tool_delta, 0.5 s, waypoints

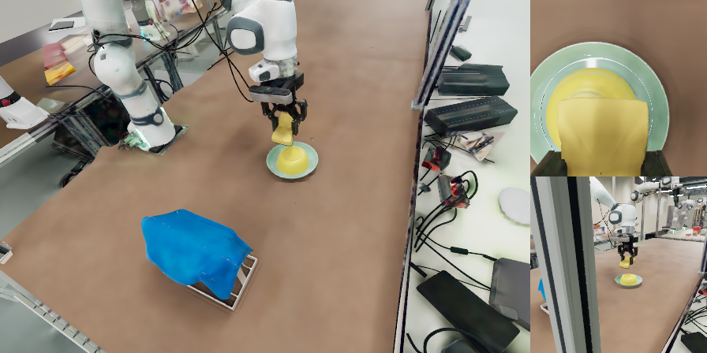R 6 515 648, -1 100 -8, -91 2 41, 48. Camera 651, -9 75 66, 99 12 0

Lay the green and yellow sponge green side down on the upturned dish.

R518474545497535499460
